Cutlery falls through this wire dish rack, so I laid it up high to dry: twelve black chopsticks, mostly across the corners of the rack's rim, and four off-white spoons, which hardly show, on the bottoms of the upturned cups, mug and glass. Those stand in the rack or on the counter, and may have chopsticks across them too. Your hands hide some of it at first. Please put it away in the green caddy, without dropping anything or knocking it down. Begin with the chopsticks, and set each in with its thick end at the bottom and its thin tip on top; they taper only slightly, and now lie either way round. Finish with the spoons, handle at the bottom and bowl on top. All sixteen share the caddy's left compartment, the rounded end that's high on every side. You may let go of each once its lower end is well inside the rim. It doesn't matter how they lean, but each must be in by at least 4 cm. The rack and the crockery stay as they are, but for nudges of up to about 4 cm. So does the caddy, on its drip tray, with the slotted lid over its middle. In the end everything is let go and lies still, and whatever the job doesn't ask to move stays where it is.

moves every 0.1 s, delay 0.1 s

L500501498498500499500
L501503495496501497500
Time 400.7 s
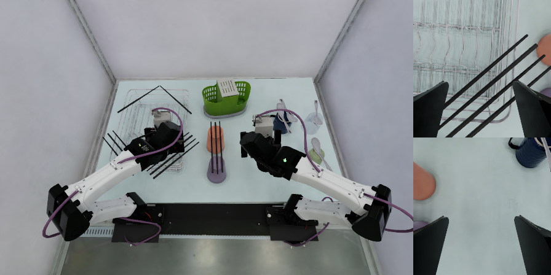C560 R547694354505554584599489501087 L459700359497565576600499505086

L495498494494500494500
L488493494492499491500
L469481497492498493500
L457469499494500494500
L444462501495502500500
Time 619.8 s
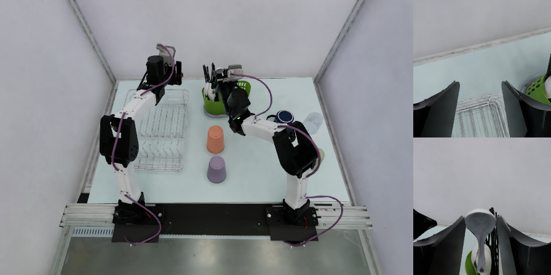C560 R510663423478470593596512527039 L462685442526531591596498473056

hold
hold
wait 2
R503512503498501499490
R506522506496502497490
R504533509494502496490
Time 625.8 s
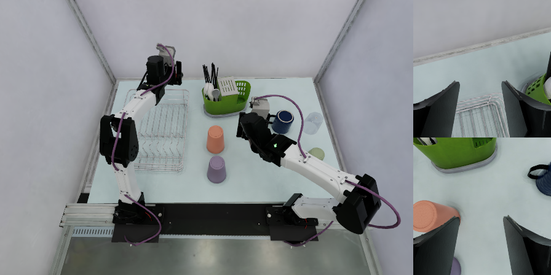C560 R539690372499546589600506498057 L462685442526531591596498473056

R513513484494503496500
R511510488496503497500
R510508491497502497500
R509506492497502497500
R509506493497502497500
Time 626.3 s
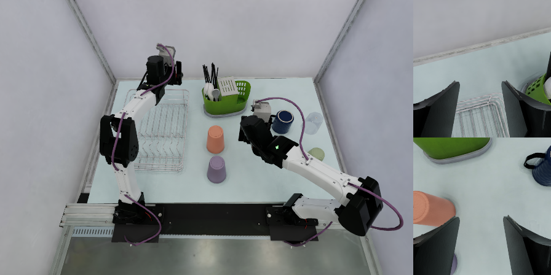C560 R541692369500550587600505497057 L462685442526531591596498473056

R508505493498502497500
R507504494498502498500
R505503496
R503502498
R501502499
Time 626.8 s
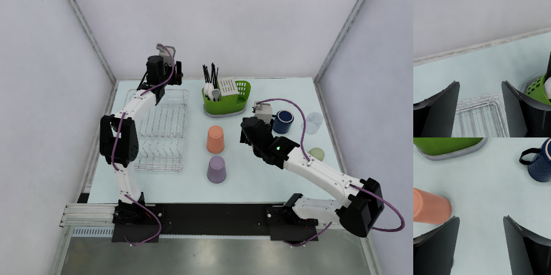C560 R543693368502551586600503495057 L462685442526531591596498473056

hold
hold
hold
hold
hold
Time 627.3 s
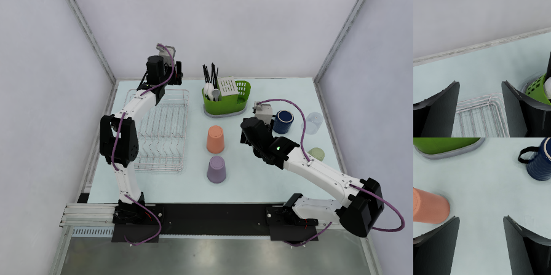C560 R543693367503552586600502495057 L462685442526531591596498473056

hold
hold
hold
hold
hold
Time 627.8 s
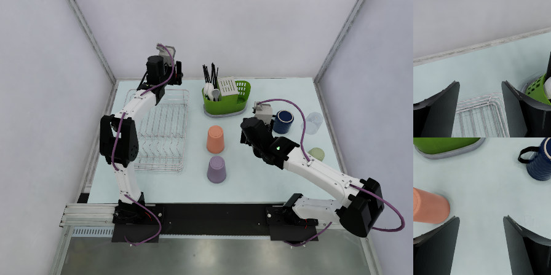C560 R543693367503552586600502495057 L462685442526531591596498473056

hold
hold
hold
hold
hold
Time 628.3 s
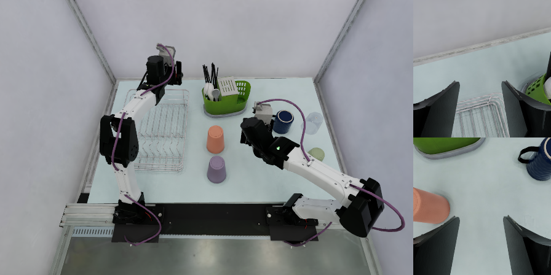C560 R543693367503552586600502495057 L462685442526531591596498473056

done
